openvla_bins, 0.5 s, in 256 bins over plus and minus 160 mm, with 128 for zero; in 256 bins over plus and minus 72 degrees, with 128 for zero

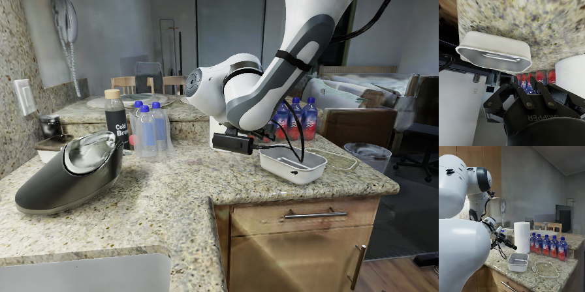R 152 -30 791, 62 32 71, -72 -13 69, 39. Camera 360, 1 -93 -36

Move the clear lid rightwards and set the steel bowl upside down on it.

130 127 128 128 128 128 110
